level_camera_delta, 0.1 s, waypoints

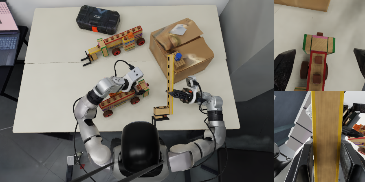R 132 794 261, -95 -29 9, -20 83 52, 31. L 3 864 322, 62 74 25, 51 -14 -85, 81. Camera 1034, -1 95 32, 100 1 0

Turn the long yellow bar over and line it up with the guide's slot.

R502499501499500500469 L501515504502507520501
